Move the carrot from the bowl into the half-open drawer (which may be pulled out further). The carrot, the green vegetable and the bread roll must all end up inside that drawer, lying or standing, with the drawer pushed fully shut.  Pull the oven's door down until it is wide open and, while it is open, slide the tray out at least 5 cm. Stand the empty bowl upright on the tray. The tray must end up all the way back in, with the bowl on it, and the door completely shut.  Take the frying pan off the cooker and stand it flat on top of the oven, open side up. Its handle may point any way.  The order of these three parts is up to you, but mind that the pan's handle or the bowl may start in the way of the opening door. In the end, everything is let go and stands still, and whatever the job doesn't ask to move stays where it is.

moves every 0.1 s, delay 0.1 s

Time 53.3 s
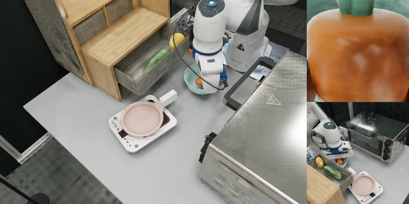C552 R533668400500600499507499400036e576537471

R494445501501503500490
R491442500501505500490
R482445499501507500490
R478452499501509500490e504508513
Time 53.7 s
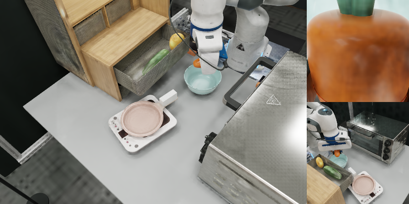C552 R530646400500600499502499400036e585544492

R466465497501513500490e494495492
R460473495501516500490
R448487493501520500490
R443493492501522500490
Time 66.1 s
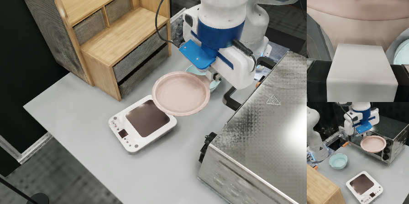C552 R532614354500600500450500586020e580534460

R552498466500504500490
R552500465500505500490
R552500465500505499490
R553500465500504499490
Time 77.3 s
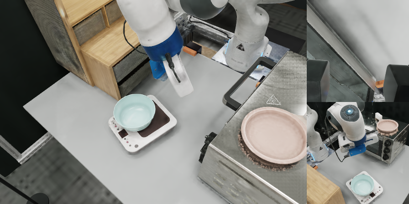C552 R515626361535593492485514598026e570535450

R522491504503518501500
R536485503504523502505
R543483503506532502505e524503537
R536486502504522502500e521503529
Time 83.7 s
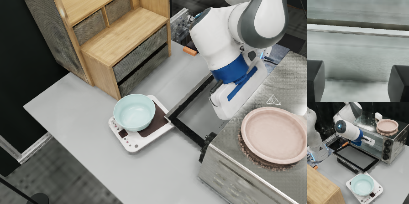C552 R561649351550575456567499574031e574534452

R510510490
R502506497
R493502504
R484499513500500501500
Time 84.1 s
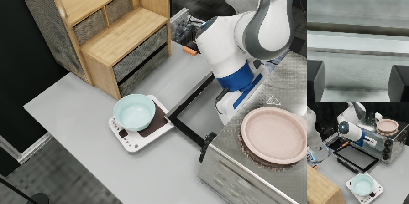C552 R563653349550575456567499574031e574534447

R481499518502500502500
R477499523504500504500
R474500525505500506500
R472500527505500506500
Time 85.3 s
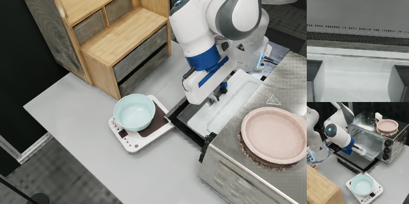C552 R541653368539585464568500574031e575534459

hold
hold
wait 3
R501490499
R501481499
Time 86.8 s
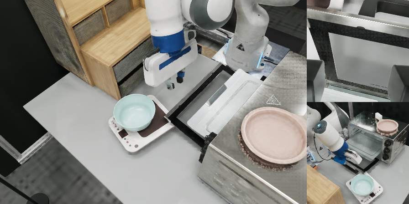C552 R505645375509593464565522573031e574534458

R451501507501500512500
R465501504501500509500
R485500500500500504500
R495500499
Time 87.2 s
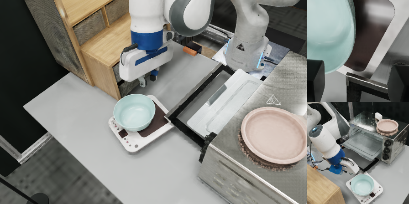C552 R487645379494594466561531573031e570535451

R500500498
R500500498
R500500498
R500500498
R500500498
R500500498
R500500498
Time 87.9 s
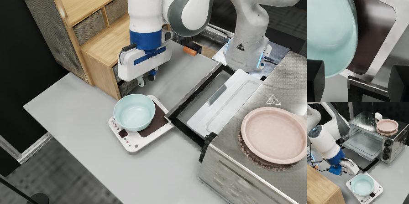C552 R486645379494594466561531573031e570535450

hold
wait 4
R499508496
R498517493
R497527489
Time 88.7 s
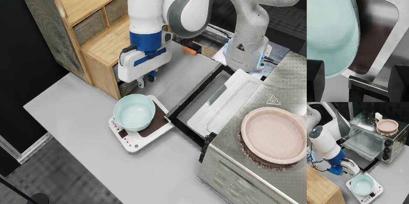C552 R486647378494594465561531573031e569535448

R496529488500501501500
R496525489
R497521491
R498514494
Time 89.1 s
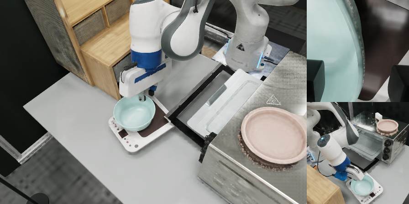C552 R485658373493594466561531573031e565538435

R499510496
R499504499499500500470
R499501500499500500470
R499499501500500500483
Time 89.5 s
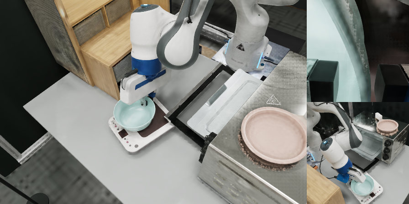C552 R485662372493593465561532572011e563539430

hold
hold
hold
hold
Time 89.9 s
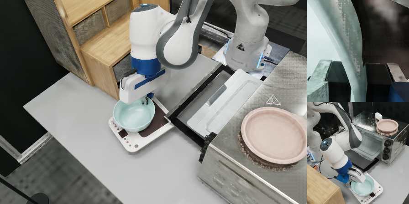C552 R484662372493593465561532573005e563539430

hold
hold
hold
R500488501
R500476501
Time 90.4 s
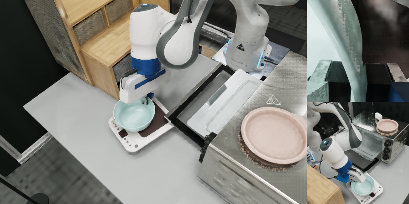C552 R485661372493594466561531573005e564539431

R510465500
R521465501
R541475501
R552483501
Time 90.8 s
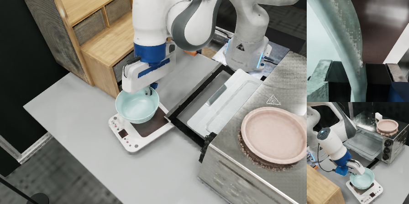C552 R491649372493594465561531573005e569535445

R560489501
R558489502
R557488502
R557489501
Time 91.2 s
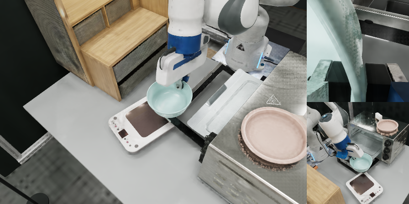C552 R515644372493594465561531573005e580535463

R555491497
R551493493
R543498486
R539501480
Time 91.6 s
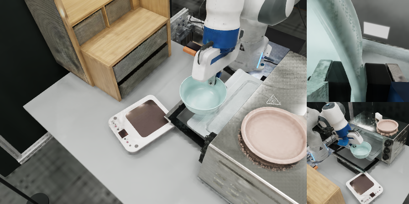C552 R537641371493594466561531573005e590537474

R533505474
R529507472
R520511477
R514513483
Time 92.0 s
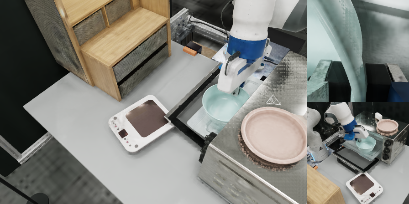C552 R551644362493594466561531573005e590536469

R506511492
R503507495
R500502498499500499520
R500500498499500499520
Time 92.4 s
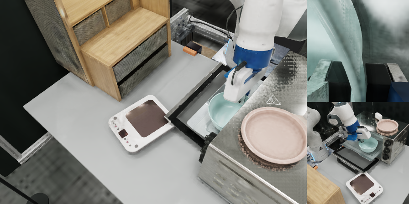C552 R553648359493594466561532573007e588534462

R500500498499500500514e504500497
Re505500497
hold
hold
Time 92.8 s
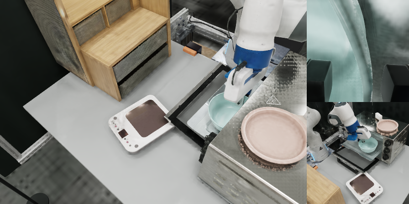C552 R554648359493593465561532572024e589534462

hold
hold
hold
hold
hold
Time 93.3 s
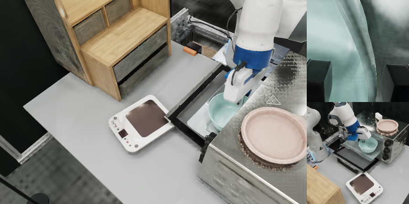C552 R553648358493593465561532572024e589535462

hold
R501491504
R501481507
R488481520503500491500
R475490530506500482500
R462502533506499475508
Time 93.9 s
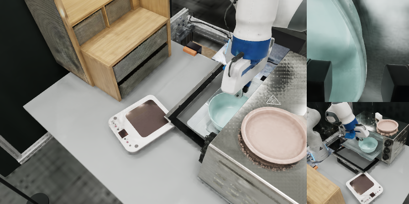C552 R551643363500594467564525573024e590536470

R461505529505499474508
R468518522501499479505
R472527514496499484500
R489527502494499491500
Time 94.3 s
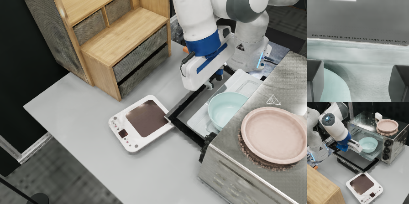C552 R536647375531590471568500574032e581535468

R498519496495500495500
R507507489
R511505490e501499489
R518502484e503499489
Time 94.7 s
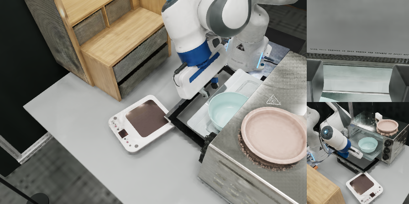C552 R535654373537586466568500574032e575534459

R524501478
R528500474
R528500474
R527500475
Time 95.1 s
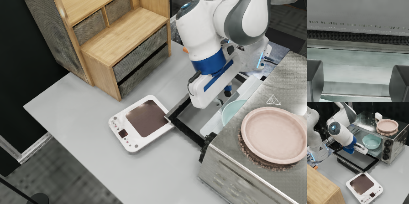C552 R545655365537586466567500574032e576534455

R526500476
R520500481
R514499487
R508499493
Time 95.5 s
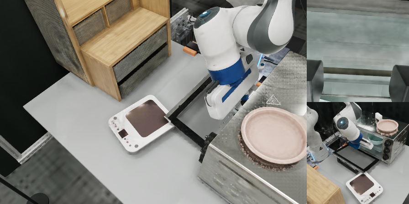C552 R554655356537587466567500574032e576534450

R506499495
R504500497
R502500498
R502499499
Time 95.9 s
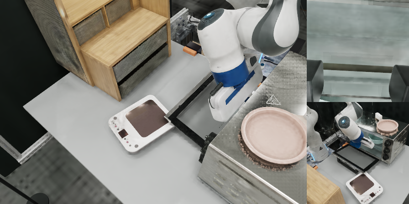C552 R556655355537587466568500574032e577534449

R501499499
R501499499
R501499499
R501499499
R501499499
R501499499
R490500510
R478501522
R461503540
R455504549
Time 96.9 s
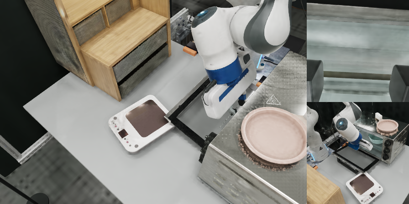C552 R550655360537587466568500573032e576534451

R453504551
R455504549
R455504548
R456505548
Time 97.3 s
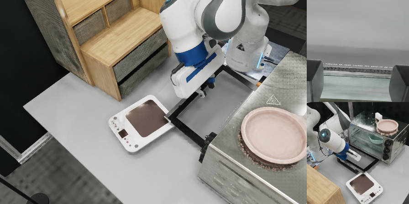C552 R531657379537586466568500573032e574534457

R470516532
R485528517
R502531499
R507527494
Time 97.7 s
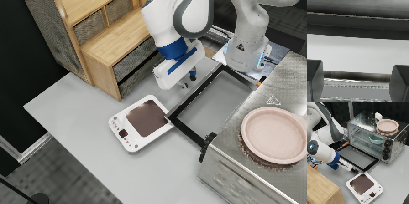C552 R520664390538586467567499574032e571535453

R509507492
R509495493
R508480495
R510474496
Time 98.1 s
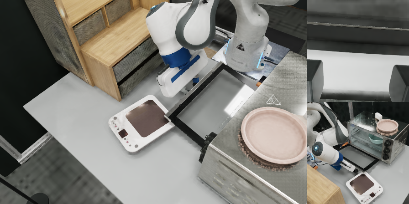C552 R523667387537587466567500574032e569535449

R512468495502499500500
R513465493503499501500
R517462488505500504500
R520461486505500505500e532503529
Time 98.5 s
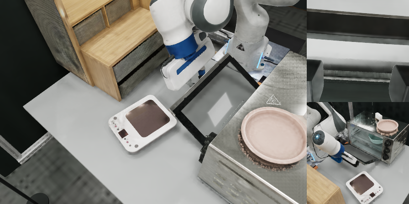C552 R527653383536588468567499574032e577535462

R524465483506500506500e530504522
R525468482507500506500
R526473480507500507500
R527476479506500506500
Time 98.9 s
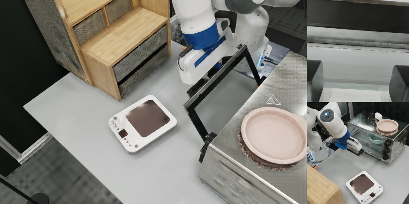C552 R537638374528593475567500574032e587536471

R525483479505501505500
R523487480505501505500
R520490483505500505500
R519493484505500505500
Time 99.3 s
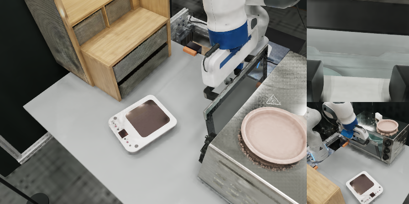C552 R548631365521596481567500574032e590536471

R515496486505500504500
R514498487505500504500
R509499491504500504500
R506499494503501503500
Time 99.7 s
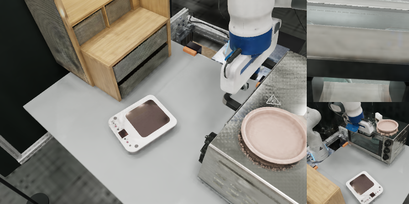C552 R555629359515598487567499574032e591536468

R502500498
Re505500497
R497501502e505500498
R498501502
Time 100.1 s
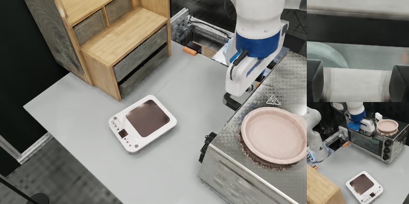C552 R556628357514598489567499574032e592535467

R499501502
R499501502
R499501502
R499501502
R499501502
R499501502
R498500501
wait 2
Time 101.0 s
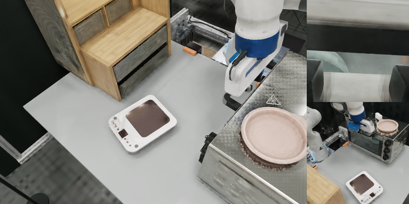C552 R556629358514598489568499574032e593536467

R499492502
R498484503
R493472508500499501505
R489467511501500502505
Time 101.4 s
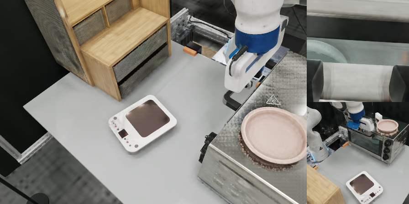C552 R556626358514598489567499574032e593536468

R483464517503500504516
R479463520505500505514
R482471517504500504513e516504504
R487480511503500503507e514503500
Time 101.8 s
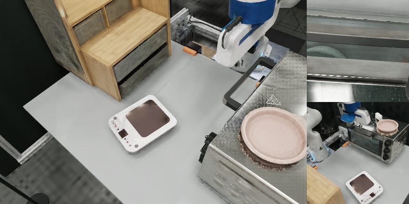C552 R548610365508599492567500574051e598538475

R495494504
hold
hold
hold
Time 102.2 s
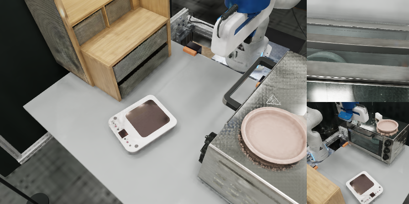C552 R546606367506600494567500574056e601539474

hold
hold
hold
hold
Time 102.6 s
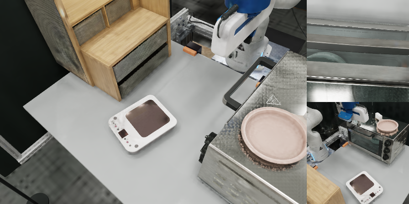C552 R546606367506600494567500574056e601539474

hold
hold
hold
hold
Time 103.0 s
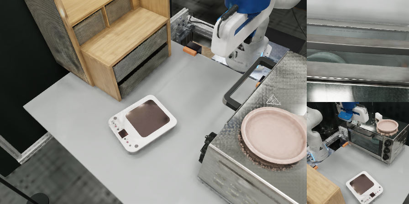C552 R546606367506600494567500574056e601539474

hold
hold
hold
hold
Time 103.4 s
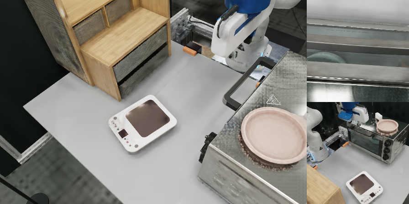C552 R546606367506600494567500574056e601539474

done
